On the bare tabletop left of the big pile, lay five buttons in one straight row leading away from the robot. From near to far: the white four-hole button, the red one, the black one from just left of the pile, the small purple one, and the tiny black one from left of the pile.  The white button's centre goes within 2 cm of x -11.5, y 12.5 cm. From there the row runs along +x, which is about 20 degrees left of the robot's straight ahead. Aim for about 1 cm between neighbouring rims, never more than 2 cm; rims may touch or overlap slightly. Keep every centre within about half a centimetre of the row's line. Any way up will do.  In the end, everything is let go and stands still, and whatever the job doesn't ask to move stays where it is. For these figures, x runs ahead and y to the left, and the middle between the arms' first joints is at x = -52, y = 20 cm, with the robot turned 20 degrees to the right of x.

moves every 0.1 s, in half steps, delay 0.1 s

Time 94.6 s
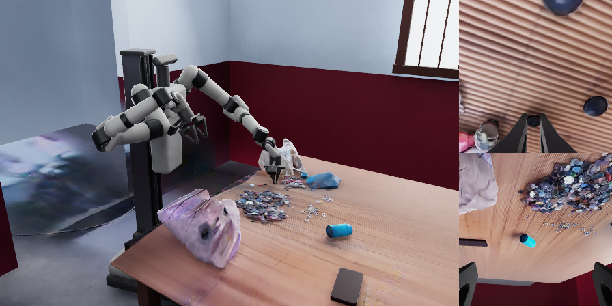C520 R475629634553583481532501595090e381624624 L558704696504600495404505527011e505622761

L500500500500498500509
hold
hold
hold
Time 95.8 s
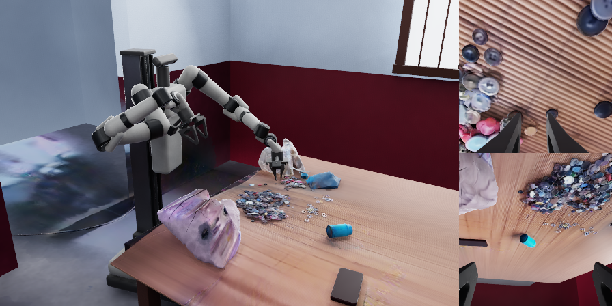C520 R475629634553583481532501595090e381624624 L562698691509599485401510510020e504624760

L504490428472476500500
L506492428473476501500
L504496430475474501500
L506498430475474501500
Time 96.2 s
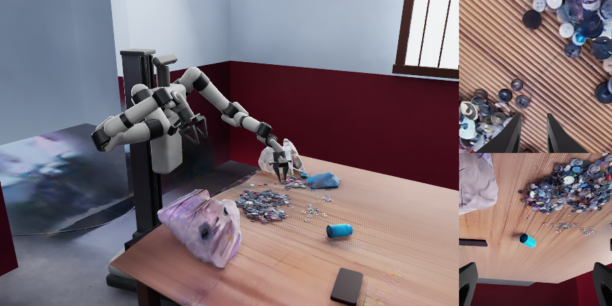C520 R475629634553583481532501595090e381624624 L566694677515594469401513489020e503631754

L504502430475474501500
L505506432475474501500
L504504430475474501500
L498504454484486502500
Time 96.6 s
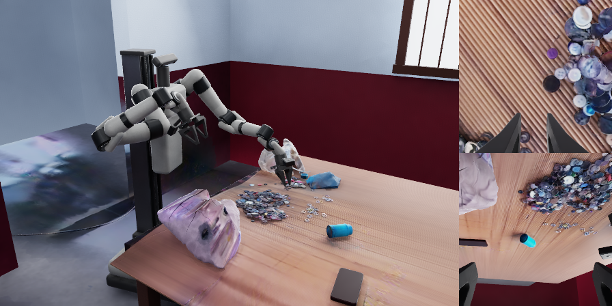C520 R475629634553583481532501595090e381624624 L569694665524587458406511468020e499639745

L499504456484488502500
L508502457483486500500
L506506459483484500500
L499504458485490499500
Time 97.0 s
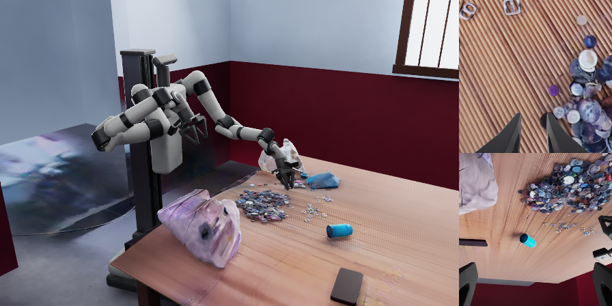C520 R475629634553583481532501595090e381624624 L570695659528583452410506457020e496643739

L503502467487490498500
L504506477491492499500
L501506480491494499500
L503500484493496498500
